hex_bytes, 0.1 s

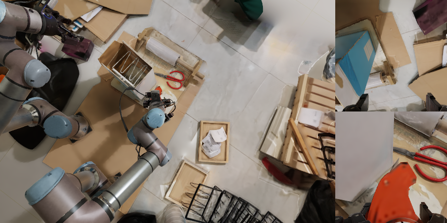R -55 1087 158, -2 92 40, 100 0 6, 76. L -376 777 404, 40 87 28, -59 0 81, 88. Camera 1204, 0 100 8, 100 0 0

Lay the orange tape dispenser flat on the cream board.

7FF7FA8017FB80480796B800800800800800800000
